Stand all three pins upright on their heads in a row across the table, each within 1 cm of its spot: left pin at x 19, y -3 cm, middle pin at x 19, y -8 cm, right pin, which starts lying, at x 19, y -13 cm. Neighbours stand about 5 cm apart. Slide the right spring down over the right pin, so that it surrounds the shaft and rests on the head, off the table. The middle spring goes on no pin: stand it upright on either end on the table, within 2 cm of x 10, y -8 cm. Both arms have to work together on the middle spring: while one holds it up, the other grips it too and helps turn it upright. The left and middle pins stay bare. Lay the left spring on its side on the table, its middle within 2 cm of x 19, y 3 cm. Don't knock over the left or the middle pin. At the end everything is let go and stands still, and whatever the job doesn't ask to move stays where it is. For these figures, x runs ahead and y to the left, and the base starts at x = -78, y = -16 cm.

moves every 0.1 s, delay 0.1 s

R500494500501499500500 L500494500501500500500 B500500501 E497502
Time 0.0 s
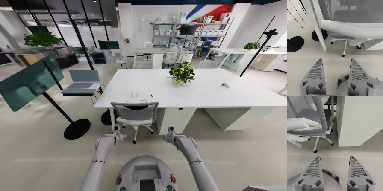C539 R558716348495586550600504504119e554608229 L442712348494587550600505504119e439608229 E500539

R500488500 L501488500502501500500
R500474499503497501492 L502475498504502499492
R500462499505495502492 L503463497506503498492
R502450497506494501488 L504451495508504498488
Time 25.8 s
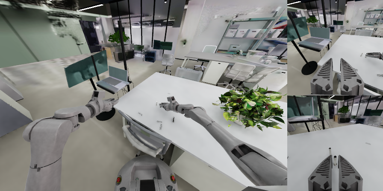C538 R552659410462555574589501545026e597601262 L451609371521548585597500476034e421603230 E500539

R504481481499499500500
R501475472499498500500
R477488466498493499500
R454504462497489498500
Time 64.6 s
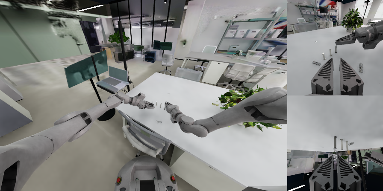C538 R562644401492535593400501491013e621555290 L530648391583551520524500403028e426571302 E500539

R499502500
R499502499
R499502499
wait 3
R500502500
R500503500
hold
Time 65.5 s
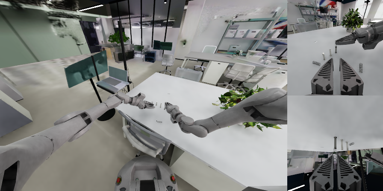C538 R562645401492535593400501491013e621556290 L530648391583551520524500403028e426571302 E500539

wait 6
R500502500
R500505500
R501511500
R501516499
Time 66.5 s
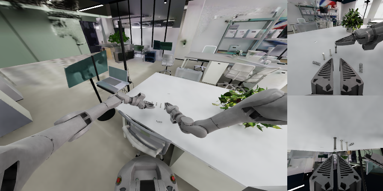C538 R562646401491535593400501490013e620557290 L530648391583551520524500403028e426571302 E500539

R501519499
R500519499
R500519498
R501519498
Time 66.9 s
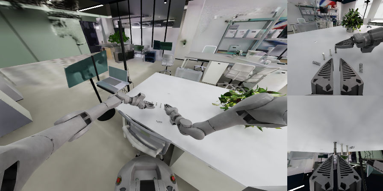C538 R562652402491535593400501490013e618561291 L530648391583551520524500403028e426571302 E500539

R501515498
R501510498
R501507499
R501507500
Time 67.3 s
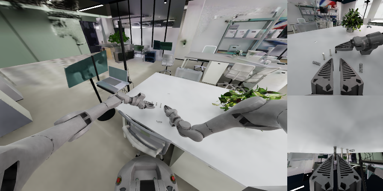C538 R562656401491535593400501490013e616564290 L530648391583551520524500403028e426571302 E500539

R500505500
R500504499
R501503499
R502503499
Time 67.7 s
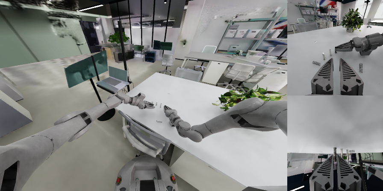C538 R562658401491535593400501490013e616566290 L530648391583551520524500403028e426571302 E500539

R502503499
R502503499
R502503499
R502503499
R502503499
R501503499
R501503499
R501503499
R502503499
R502503499
R502503499
R501502499500501499515
R501502499500501499515
R501502498500500500513
hold
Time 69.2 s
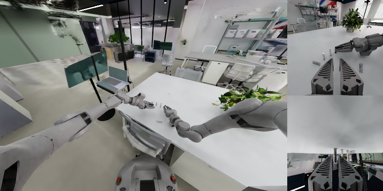C538 R562658401492535593400501491025e615566290 L530648391583551520524500403028e426571302 E500539

hold
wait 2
R500495496
R500491491
R501482479496502504500
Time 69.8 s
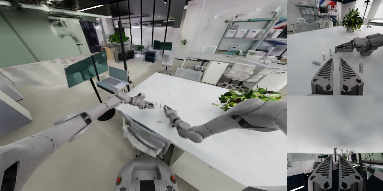C538 R562658400491535593400501491026e617565289 L530648391583551520524500403028e426571302 E500539

R500475470493504509500
R497480473486510519500
R494490477480514527500
R489492480479516529500
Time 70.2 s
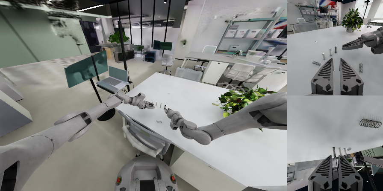C538 R562653388492549587402480503026e624556285 L530648391583551520524500403028e426571302 E500539

R490495481478518528500
R488497481478519527500
R488498481478520526500
R487500480477522524500
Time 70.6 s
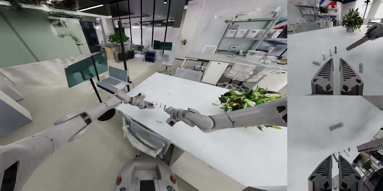C538 R559652380490572569423450541026e629551279 L530648391583551520524500403028e426571302 E500539

R487500480477522522500
R487501479476523520505
R488502478476525519505
R490503478475526516500
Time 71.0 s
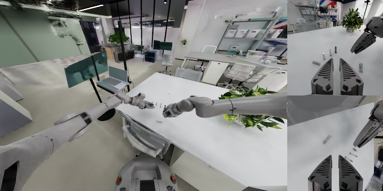C538 R555653373485586548456451575028e629549280 L530648391583551520524500403028e426571302 E500539

R490505478474527514500
R490504480476526512500
R491504480477524510500
R494504484482517506500
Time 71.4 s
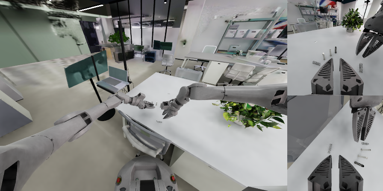C538 R550654363478596519504482598030e624550288 L530648391583551520524500403028e426571302 E500539

R495504490488512503500
R495502492492508502500e493508506
R497501495495505502500
R498504492496502501500
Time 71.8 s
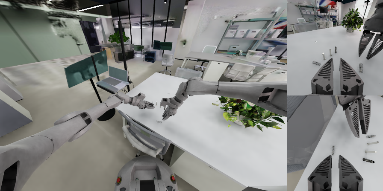C538 R549654360476597508521497598030e621552293 L530648391583551520524500403028e426571302 E500539

R497502494497501501500
R496500496
R497499498
R497499498
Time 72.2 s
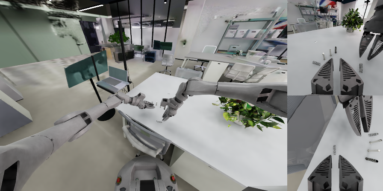C538 R549655358475597506523500597030e620553293 L530648391583551520524500403028e426571302 E500539

R497499498
R497499498
R497499498
R498499498
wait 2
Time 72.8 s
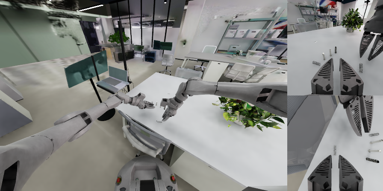C538 R549655358475597505523501597030e620554293 L530648391583551520524500403028e426571302 E500539

hold
R498506500
R497512500
R494522501
R492530502
R493527500
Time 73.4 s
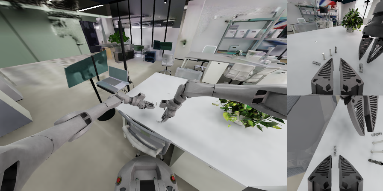C538 R547661358475597505523501597030e619556294 L530648391583551520524500403028e426571302 E500539

R495520500
R498513502
R499510502
R500507502
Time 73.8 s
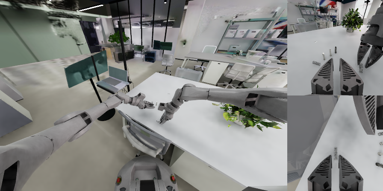C538 R545667358474597505523502597030e616559294 L530648391583551520524500403028e426571302 E500539

R500506502
R501504502
R501503502
R501502502
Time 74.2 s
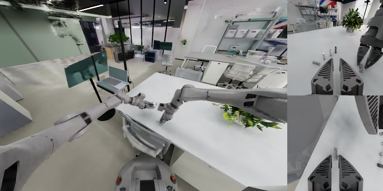C538 R545668358474597505523502597030e616560294 L530648391583551520524500403028e426571302 E500539

R501502502
R501502502
R501502502
R501502502
R500502501
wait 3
R500502500500500500493
R500503500500500500493
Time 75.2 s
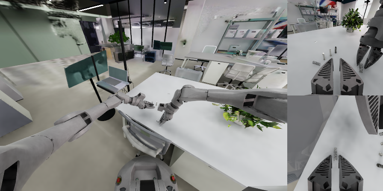C538 R545669358475597505523501597029e616560294 L530648391583551520524500403028e426571302 E500539

R501503501500500500486
R501502501500500500487
R501501500500500500489
R501501500500500500492
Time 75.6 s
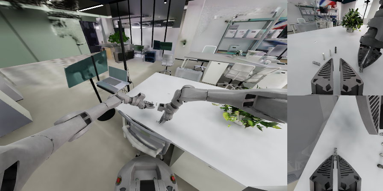C538 R545669358474597505523501597014e616560294 L530648391583551520524500403028e426571302 E500539

R501501500500500500495
R501501500500500500495
hold
hold
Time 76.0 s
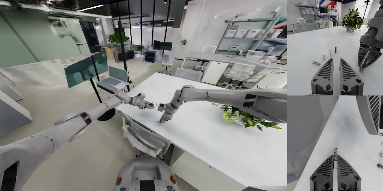C538 R545669358474596505523501597013e616560294 L530648391583551520524500403028e425571302 E500539

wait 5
R501495500 L496495498498499499500
R501489500 L493491497497497499500
R502473501 L483482494492492497500
R501461500 L476474490488488495500
R494452502 L466467484485484494500
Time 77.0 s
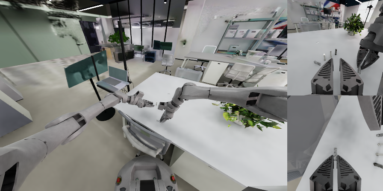C538 R545662358474597505522501597013e617557295 L527640390584549523531491405028e418571297 E500539

R488450503499501501490 L461462480482482492500
R471454505499501503490 L457465476480482491500
R457459506499501505490 L456468475479482490500
R446468507499501506490 L454475473477481487500
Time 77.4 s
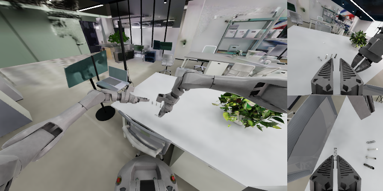C538 R537644359471596504523503597013e614551300 L512619384584542535551463422028e401570281 E500539

R441474509499501506490 L452481471475480485500e480514444
R438477506497501506490 L450497468474481484500e487519441
R437478504497501507490 L454509464473482481500
R438478505498501507490 L453521468473482479500
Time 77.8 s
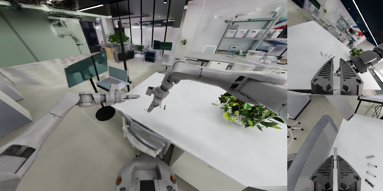C538 R513632363463593504525506597013e602551309 L492606376582534547554429456028e393574260 E500539

R440479504497500506490 L452529470474482478500
R450482502497500505490e466491516 L459529476479485481500
R458483502498500504490e474488512 L467526480483489485500
R471486505500500503490 L477517487488493489500
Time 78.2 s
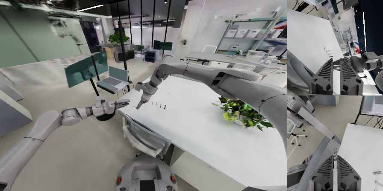C538 R491625365456590501525511596013e588551316 L475611366579525556535407492028e392577240 E500539

R479489502499500503490 L484513491492495493500
R486492501 L490508494495497495500
R490493500e498488504 L493506496496498497500
R492494498e501486503 L495503498498499498500
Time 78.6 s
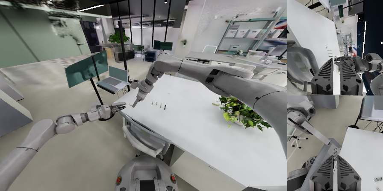C538 R484623366454589500525513596013e582549318 L469615363578522559525403504028e392577235 E500539

R496493504 L496503498
R497495502 L498501498
R498498499
R499499498
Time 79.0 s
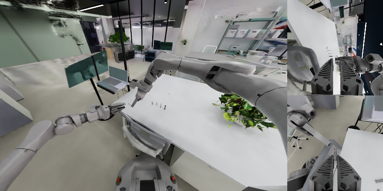C538 R483622366453588501525512596013e582546318 L468615362578522559524403505028e392577234 E500539

R499499498
R499499498
R499499498
R499499498
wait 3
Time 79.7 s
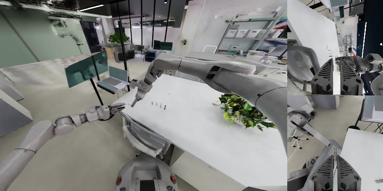C538 R482622366453588500525513596013e582546318 L468615362578522559524403505028e392577234 E500539

L504502504
L508503507
L513504512
L516506516499499500500
L513504514
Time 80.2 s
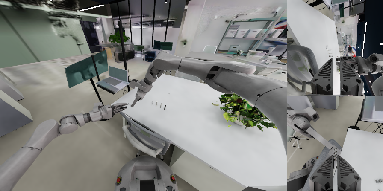C538 R482622366453588500525513596013e582546318 L472617364578522558524403505029e393579236 E500539

L509500512
L505500509
L503501507
L502502504
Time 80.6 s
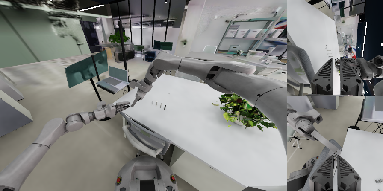C538 R482621366453588500525513596013e582546318 L476618368578522559523403506029e395581240 E500539

L501502503
L500502503500499500494
L500502502500499500494
L501501501500500500488
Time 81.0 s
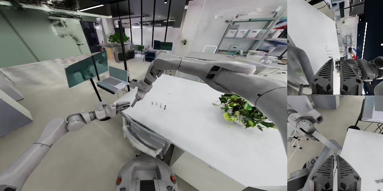C538 R482621366453588500525513596013e582546318 L476618369578522559523403506025e395582240 E500539

L501501501500500500488
L500501501500500500490
L500501501500500501493
L500501501500500501494
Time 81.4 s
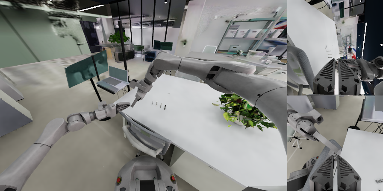C538 R482621366453588500525513596013e582546318 L477618369578522559523403506011e395582240 E500539

L500501501500500501495
L500502501500500500495
L500502501500500500504
hold
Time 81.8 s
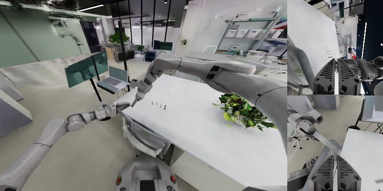C538 R482621366453588500525513596013e582546318 L477618369578522559523403505011e395582240 E500539

hold
hold
R499498502501501502490 L500500502500501503500
R499497504501502505490 L499498504501502505500
R498495507503504510490 L499494508502504509500
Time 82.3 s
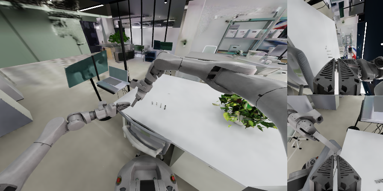C538 R482621367452587501525513596013e584547318 L477617369578523559525403504011e395581242 E500539

R497494510504506513490 L499492511504506513500
R496492513506508517490e538523478 L498489514506508518500
R495490515507510520490e542528470 L498486516508510521500
R494485519510512523490 L499481520511512523500
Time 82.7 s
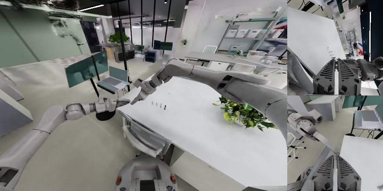C538 R481618371436576513532511594013e596555310 L476613374577534554543410495011e392575250 E500539

R493485520512512525490 L498480521512513525500
R492484520513513526490 L498478521514513526500
R492481522515513526490 L498476522516514526500
R492481522517513525490 L499476521517514524500
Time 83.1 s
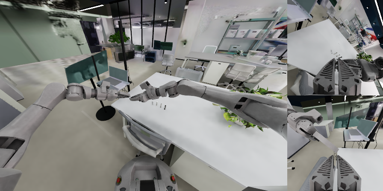C538 R478613379421551533543509590013e609568296 L475607382572549549566429475011e390565264 E500539

R492480522517513524490 L500476520517513522500e497463525
R493482519516511522490 L500479517516512519500e496463518
R492480518516510520490e470542477 L498478515516511517500
R493484515513509516490e467536483 L499484512513509514500
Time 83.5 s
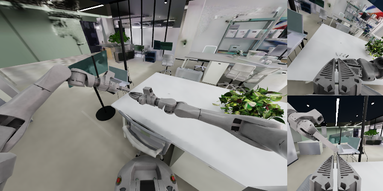C538 R475606390418510557557503582013e607585281 L475598391562560550577465446011e389551275 E500539

R494488512511508513490 L500488510511507512500
R496489509508505509490 L501490506508505507500
R497491505505503506490 L501493503505503504500e497486500
R499495502503501503490 L501497501502502502500e498489500
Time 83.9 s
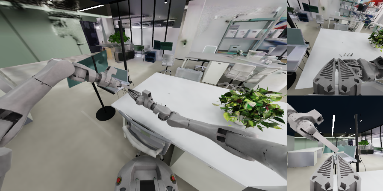C538 R473602395424490564564502576013e596595277 L474595395558562553575485436011e389547277 E500539

R499495500 L501497500
R499496500501500500520
R499498499501500500520
R500498500501500500516
